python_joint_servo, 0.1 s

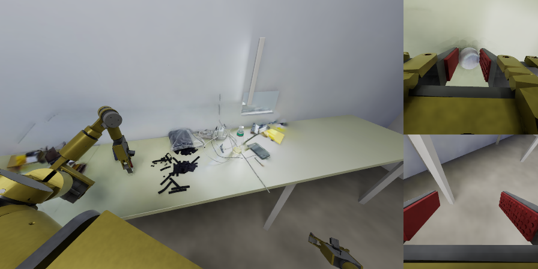R joints -100 91 -104 92 -23 -37 -156, 568 -426 -208, 74 -2 -67, 0 -100 4, 83. L joints -109 -45 95 -112 -53 120 26, 381 621 32, 0 0 -100, -73 -69 0, 32. Torso joints 93. Base. Head 24 34. Camera 52 22 636, 76 34 -56, 41 -91 0
right.servo_j([-1.751, 1.587, -1.819, 1.610, -0.403, -0.653, -2.723])
right.gripper.move(0.083)
left.servo_j([-1.910, -0.788, 1.651, -1.948, -0.925, 2.098, 0.445])
left.gripper.move(0.032)
torso.move(0.093)
base.move(0.000, 0.000, 0.000)
head.move(0.418, 0.594)

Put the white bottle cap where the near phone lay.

left.servo_j([-1.907, -0.788, 1.651, -1.948, -0.921, 2.093, 0.449])
left.gripper.move(0.027)
head.move(0.417, 0.593)
